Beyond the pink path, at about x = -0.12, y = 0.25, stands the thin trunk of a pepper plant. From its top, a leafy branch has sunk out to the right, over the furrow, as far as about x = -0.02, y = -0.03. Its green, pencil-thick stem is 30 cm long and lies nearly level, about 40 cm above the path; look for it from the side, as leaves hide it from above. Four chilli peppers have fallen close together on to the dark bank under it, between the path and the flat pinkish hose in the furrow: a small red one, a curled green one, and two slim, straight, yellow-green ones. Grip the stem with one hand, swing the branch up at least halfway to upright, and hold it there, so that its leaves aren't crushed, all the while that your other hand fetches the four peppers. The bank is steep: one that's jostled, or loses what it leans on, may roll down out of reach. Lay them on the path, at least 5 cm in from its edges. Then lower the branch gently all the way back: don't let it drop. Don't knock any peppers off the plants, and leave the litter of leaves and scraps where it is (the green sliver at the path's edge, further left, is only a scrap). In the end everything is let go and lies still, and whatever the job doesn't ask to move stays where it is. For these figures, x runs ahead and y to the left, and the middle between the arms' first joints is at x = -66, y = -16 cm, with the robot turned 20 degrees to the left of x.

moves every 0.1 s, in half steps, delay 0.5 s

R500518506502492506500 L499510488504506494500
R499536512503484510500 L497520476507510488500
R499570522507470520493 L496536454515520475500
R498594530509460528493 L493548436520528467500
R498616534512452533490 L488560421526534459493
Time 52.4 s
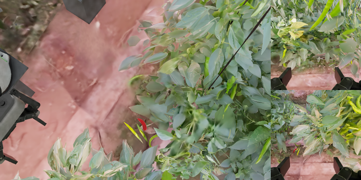C576 R450674265540587471443499418088e333630363 L538676394540588474445500417088e404629465

R498626536512446537500 L483566413528538454493
R498632536512442541491 L483568411529540452491
R498634536514440541495 L485570409529542450500
R500634532514440543491 L485572407529540452494e629432547
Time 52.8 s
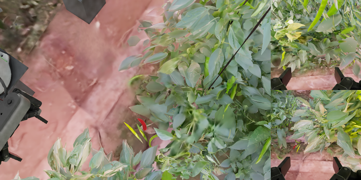C576 R450680268538589476450497413084e333629361 L538680391543587475441506420088e404629465

R502634528514440543495 L482574393527544452500e628408501
R507634522512440543490 L479584373527550450494e604394418
R513634515512440541495 L479600363529556448500e571392330
R525640509510444536491 L478614361533558450495e568394284
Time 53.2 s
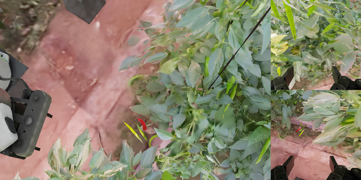C576 R450699274526596489475496403073e336622351 L537689380557579478432532434079e405628465

R530644504508448530495 L480626361537560450500e590398283
R538662500503456518494 L486634357539560450495e631400295
R544676498500462506500 L490640348537562450500e672406308
R550686497498466498500 L501652330523558445494e736414299
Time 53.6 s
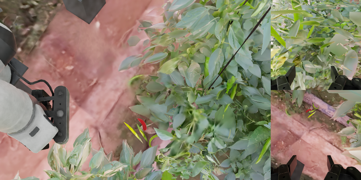C576 R448719281507600502505501400063e347612338 L537694371571567480434555449073e413622466

R550692499498470494500 L510658309507552442500e803436279
R552696497498472492495 L513668295491550444493e873484258
R554698491496472492495 L513682293481544451500e923554247
R559700487494470492494 L516706311480538457494e931632242
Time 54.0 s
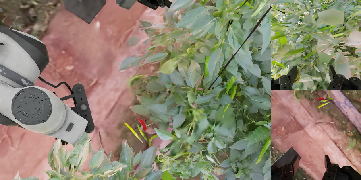C576 R452740285494600505529507405055e371604326 L536705362581553477442576471067e420613448

R565704486494470492500 L517734333480534461500e906704238
R570706490497472490495 L513750363484526471500e841738253
R572708492499474488500 L508764395491520478500e768758269
R566686492501478488500 L498762430499514486500e685744298
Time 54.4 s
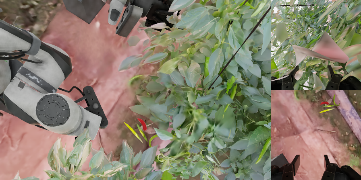C576 R459766288499600505543505410051e402606316 L540716347590527464467594489061e444605427

R562666493501480488500 L490740456506508494500
R556628493499486490500 L487674473504506494500
R550598493499488490500 L500584464497506490500e497598414
R544568494499490490500 L512526461493506488500e467546440
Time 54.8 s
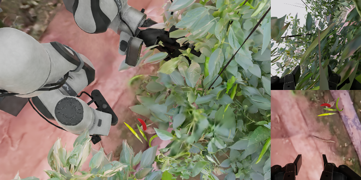C576 R466792288502600501557500418044e432623305 L547722324586497449491598480056e481614404

R538550494499492490500 L510498463493506488500
R530534492500494492500 L505488474494504492500
R526526493500496492500 L501490486496500496500e456500470
R522516493500496494500 L502492494e463498476
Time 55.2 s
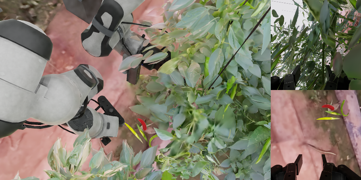C576 R471815288505600503564499423043e445645291 L546755320583496445494598483056e502641382

R518510493500496494500 L500494494
R516506493500498494500 L498494492
R514504493 L502494494
R514502493 L504496496
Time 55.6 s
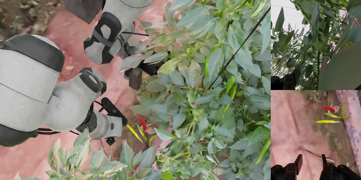C576 R474822288507600503566497425043e448654289 L547757316582491443498598482056e499646375

R514502495 L504496498
R510502495
R506502498
R504502498
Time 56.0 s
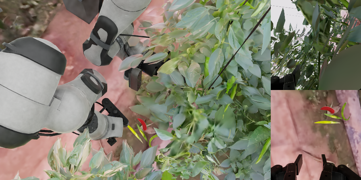C576 R475823288508600503567497426043e449655288 L547757315582490443499598481056e496646373

hold
hold
hold
hold
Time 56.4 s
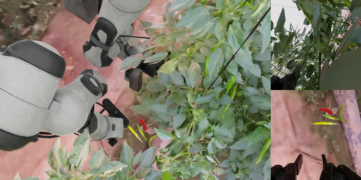C576 R476823287510599503567496426043e448656287 L547757315582489444499598480056e495646372

hold
hold
hold
hold
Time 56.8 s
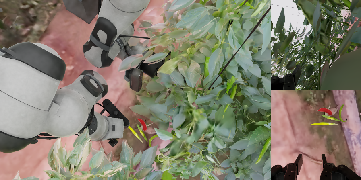C576 R477824287510599503567495426043e448657286 L547757315582490444499598481056e495646373

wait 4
L513504489
Re504498508 L513504489e508508500
L527506479
R496500498e504498508 L523508479500502500490e522514505
R492500498 L548512461500502500490
R494498500 L567518446500502500492
R494498502 L587518435500502498494
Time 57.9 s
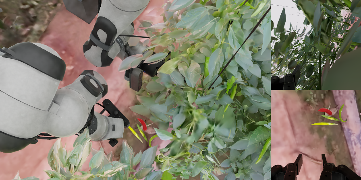C576 R477824287510599503567495426043e448657286 L547756315582490444499598481056e495645373

R496498502 L594518431502502498494e507536484
R496498502 L581520440502502498492e497536476
L563520445
L541522452
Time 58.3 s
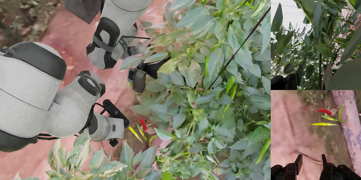C576 R477824287511599503567495426043e448657287 L551756313582490444498598480046e495645373

R500496498 L530524462e484536469
R502496498 L532520466e480536469
R502496500 L534518468
R502496500 L523518477
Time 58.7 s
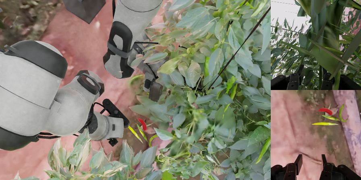C576 R477824287510599503567495426043e449657287 L564755305583490445498598480038e496646373

L517522485
L516522491500500498464e479530473
L514522493500500498464e472530471
L510520493500500498466
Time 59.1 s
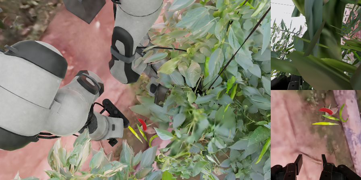C576 R476824287510599503567495426043e449657287 L568755301582491443498598481036e493647371

L506520492498500498475
L508520494498500498484
L510522495500500498492
L510520495500500498491
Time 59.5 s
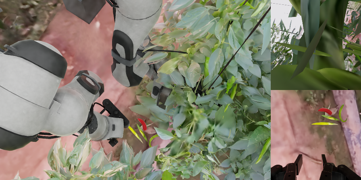C576 R477824287510599503567495426043e449656287 L569755299582491443498598481030e491648369

L510514497498500498492
L510506499
L510500499
L510494501
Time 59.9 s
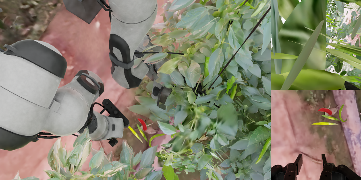C576 R477824287510599503567495426043e448656287 L569755299582490443498598481009e488649367

L510494501
L510494501
L510484503490500505492
R498500500 L512472505482500509491
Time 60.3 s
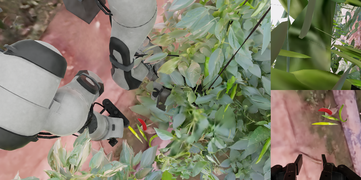C576 R477824287510599503567495426043e448656287 L569758298581491443498598482009e488651366

L515454511469500520491
L517436519459502526491e493448524
L521422527450502535491e494432536
L526414535442502541491
L532414542440504545491
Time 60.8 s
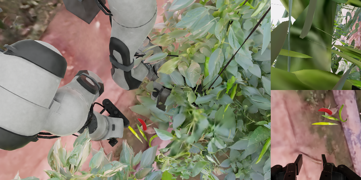C576 R477824287510599503567495426043e448656287 L569758298581490442497598480009e488651366

L537418548440504547491
R508506502500490502500 L541426554442504547491e505422560
R514512503502480502500 L545432558442506547491e505426562
R528522502504464504500 L543444554450506543491
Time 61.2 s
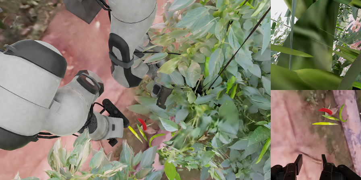C576 R476824287510599503567495426043e448656287 L570752300581488443487592462009e487647368

R540530500504452506500 L541456550458506536491
R548542495504442506486 L536468540468504530491
R554550495504436506486 L532476532475504523491
R556560497506432506489 L527484525483504519491
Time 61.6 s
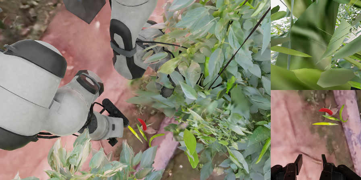C576 R477824288510599503568496427043e448656287 L573742306583488445469572438009e487638374

R556568497506430506500 L525488519489504515491
R558572497506428506500 L521492515493504512491
R558574497506428506500 L521494513495504510491
R560574499506428506500 L519496509497502510491
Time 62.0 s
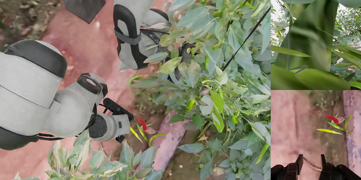C576 R481825290506599509583500444035e449657287 L576736312584488446459551425009e487632379

R562574503508430506500 L516496507498502508491
R566572506508430504500 L516498505500502506491
R567574508510430503500 L514498505500502506491
R561576509510430503500 L514498505500502506491
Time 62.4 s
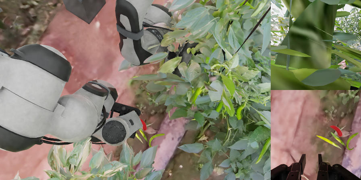C576 R488830291499599514597505476029e450661287 L578734314584489446456543422009e488631381

R555578509510430503500 L514498505500502506491
R541576510510440503500 L514498505500502506491
R529574510508448504500 L514498505502502506491
R519566509508460502500 L514498505502502506491
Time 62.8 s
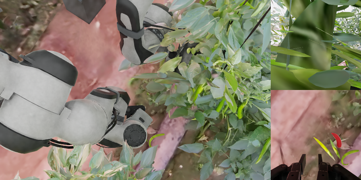C576 R495836291489598516599509511029e452669286 L578734315584489447455542421009e488630381

R513558509506468502500e500570500 L514498505502502506491
R510548507506474500500 L514498505502502506491
R508542508504480500500 L514498505502502506491
R508536508506486500500 L514498505502502506491
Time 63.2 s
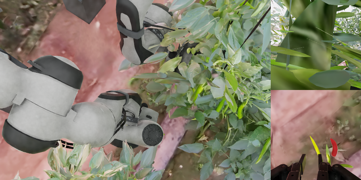C576 R500842292481597516590511543029e453678287 L578734315584489447455542421009e488630381

R508532508506490500500 L514498505502502506491
R509528510506492500500 L514498505502502506491
R509524510504494498500 L514498505502502506491
R507524510504496498500 L514498505502502506491
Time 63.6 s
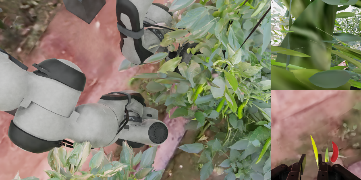C576 R501847292477596514582511557029e454684287 L578734315584489447455542421009e488630381

R507522510 L514498505502502506491
R507522510 L514498505502502506491
R506520508 L514498505502502506491
R504516506 L514498505502502506491
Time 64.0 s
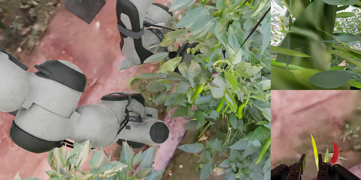C576 R501849292476596513579511560029e454686287 L578734315584489447455542421009e488630381

R504510502 L514498505502502506491
R504504500 L514498505502502506491
L514498505502502506491
R500496500 L514498505502502506491
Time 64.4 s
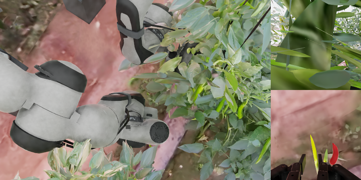C576 R501850293477596514579511561029e454687287 L578734315584489447455542421009e488630381

R498496500 L514498505502502506491
R496496500 L514498505502502506491
R496496500 L514498503502502506491
R496496500 L514498503502502506491
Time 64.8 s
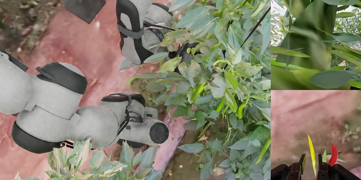C576 R502852293477596514578509561029e454690287 L578734315584489447455542421009e488630381

R496496500 L514498503502502506491
R496496500 L514498503502502506491
R496496500 L514498503502502506491
R496496500 L514498503502502506491
R496496500 L514498503502502506491
R496496500 L514498503502502506491
R498496500 L514498503502502506491
R498496500 L514498503502502506491
R498496500 L514498503502502506491
R498496500 L514498503502502506491
R498496500 L514498503500502506491
L514498503500502506491
L514498503500502506491
L514498503500502506491
L514498503500502506491
L514498503500502506491
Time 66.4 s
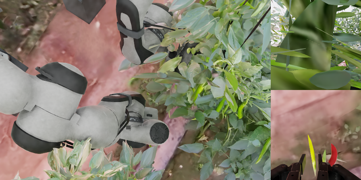C576 R502852293477596515578509562029e454689287 L578734315584489447455542421009e488630381

R498512498 L514498503500502506491
R496520498 L514498503500502506491
R494530498 L514498503500502506491
R492540500 L514498503500502506491
R494544502 L514498503500502506491
R500544500 L514498503500502506491
R508542498 L514498503500502506491
R512540495 L514498503500502506491
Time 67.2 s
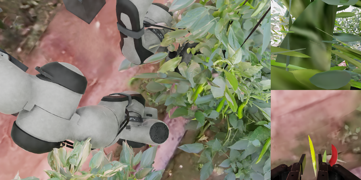C576 R501852293477596515578510562029e454689287 L578734315584489447455542421009e488630381

R514538495 L514498503500502506491
R514538495 L514498503500502506491
R516534495 L514498503500502506491
R516532495 L514498503500502506491
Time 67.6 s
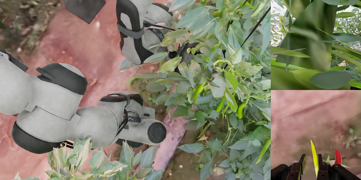C576 R498854294475596515578511562029e454691287 L578734315584489447455542421009e488630381

R518528495 L514498503500502506491
R518526495 L514498503500502506491
R518526495 L514498503500502506491
R516524495 L514498503500502506491
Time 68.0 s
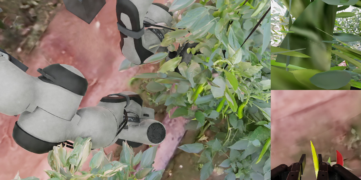C576 R497856295475596516578511561029e453693287 L578734315584489447455542421009e488630381

R514522495 L514498503502502506491
R510518497 L514498503500502506491
R508512498 L514498503500502506491
R504504498 L514498503500502506491
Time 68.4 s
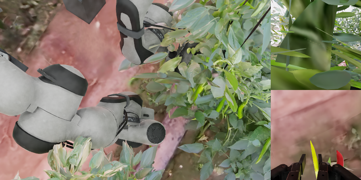C576 R498857294475596516578511561029e453694287 L578734315584489447455542421009e488630381

L514498503500502506491
L514498503502502506491
R498496500 L514498503500502506491
R498496500 L514498503500502506491
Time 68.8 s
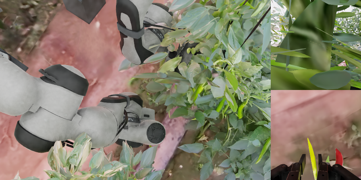C576 R499860294477596515579510561029e453696288 L578734315584489447455542421009e488630381

R498496502 L514498503500502506491
R498496502 L514498503502502506491
R498496502 L514498503500502506491
R498496502 L514498503502502506491
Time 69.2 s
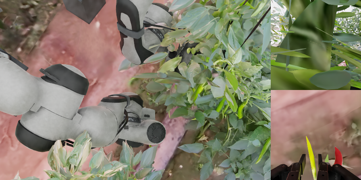C576 R500860294477596514578510561029e453697288 L578734315584489447455542421009e488630381

R498496502 L514498503500502506491
R498496502 L514498503500502506491
R498496502 L514498503500502506491
R498496502 L514498503502502506491
R498496502 L514498503502502506491
R498496502 L514498503500502506491
R498496502 L514498503500502506491
R496500502 L514498503
R494504502 L514498503
R496504502 L514498503
R496506502 L514498503
R496506502 L514498503
R496506502 L514498503
R496506502 L514498503500502506491
R496506502 L514498503500502506491
R496506502 L514498503502502506491
R496506502 L514498503500502506491
R496506502 L514498503
R496504502 L514498503
R496504502502500500471 L514498503
R498502502502500500471 L514498503
R498502502502500500474 L514498503
R498498502502500500484 L514498503
R500496500502500500495 L514498503
L514498503
L514498503
L514498503
